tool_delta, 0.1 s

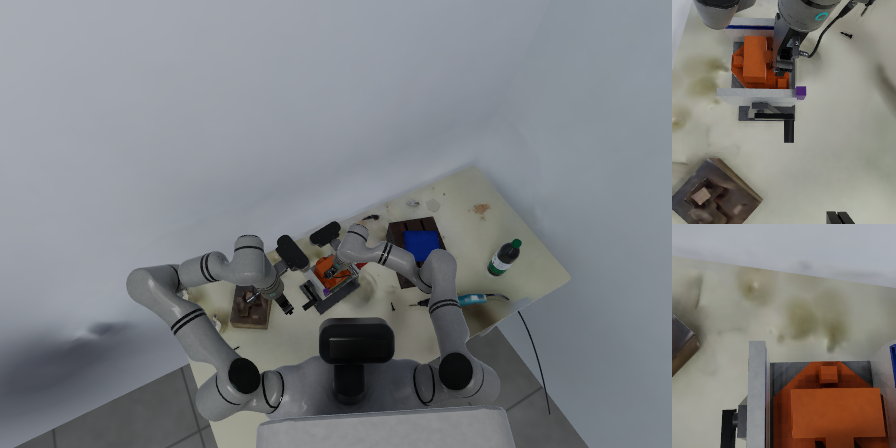R 15 1134 546, -14 97 19, 79 0 61, 22. L -119 964 372, 11 99 9, 62 0 -79, 4. Camera 1287, 1 84 54, 100 -2 0

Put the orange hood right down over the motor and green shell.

R498501505500500500478 L500500500500500500499
